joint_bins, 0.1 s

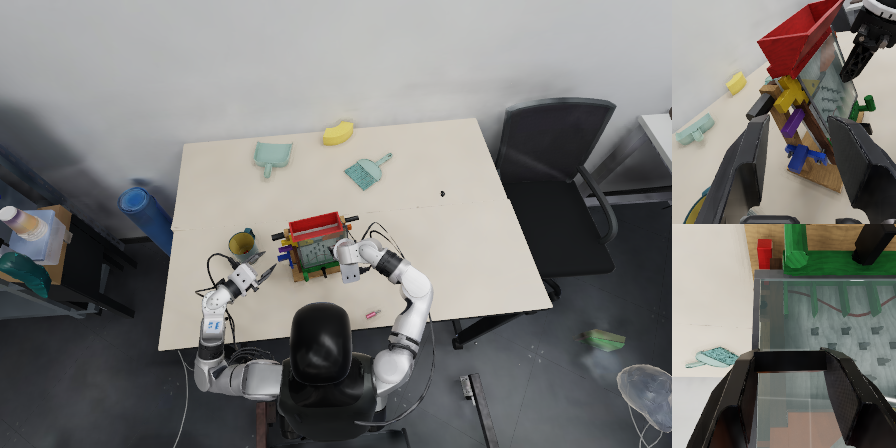R joints -104 -46 74 14 -33 -43 62, 365 -41 146, 50 12 -86, -22 98 1, 40. L joints -18 52 31 -34 -37 41 -48, 296 155 231, 71 -68 -16, -69 -64 -34, 39. Camera -85 -32 1110, 48 0 -88, -3 -100 -2

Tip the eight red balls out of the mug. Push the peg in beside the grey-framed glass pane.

128 128 128 128 128 128 128 0 128 128 128 128 128 128 128 121
